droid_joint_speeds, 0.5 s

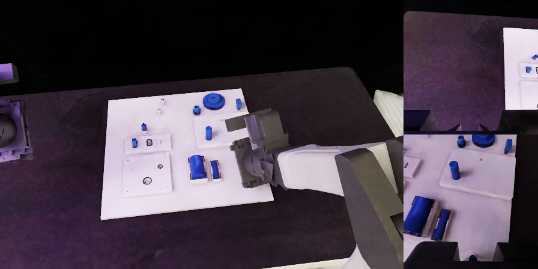R joints 6 87 39 1 0 0, 346 -209 35, 67 8 -74, 12 -99 0, 9. L joints -4 87 78 -41 -3 -3, 378 227 192, 64 0 -77, 0 -100 0, 25. Camera -128 -10 731, 67 -14 -73, -21 -98 -1

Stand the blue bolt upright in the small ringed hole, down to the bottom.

[0.03, -0.14, 0.23, -0.39, 0.02, 0.02, 1.00, 0.00, 0.00, 0.00, 0.00, 0.00, 0.00, 0.66]
